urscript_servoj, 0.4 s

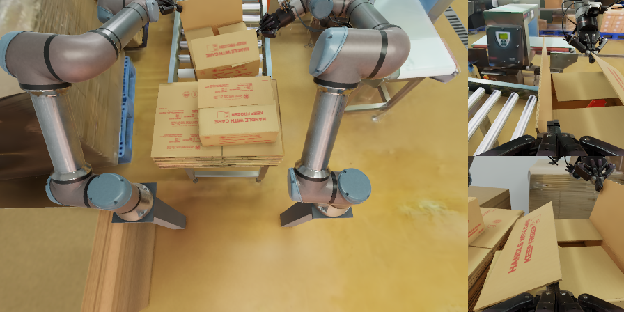R joints 84 -52 72 -88 -34 63, 698 -117 1045, -13 84 -53, 99 17 2, 0. L joints 82 -49 69 -135 -142 -118, 789 215 1101, 15 -81 -56, -99 -17 -2, 0. Camera -182 -2 1822, 36 -1 -93, -2 -100 0
servoj([1.4729, -0.9090, 1.2563, -1.5350, -0.6009, 1.1043]) # right
rq_move(254) # right
servoj([1.4340, -0.8538, 1.2010, -2.3531, -2.4850, -2.0662]) # left
rq_move(254) # left

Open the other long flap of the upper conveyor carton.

servoj([1.4817, -0.9937, 1.3027, -1.5514, -0.6500, 1.1519]) # right
rq_move(255) # right
rq_move(255) # left
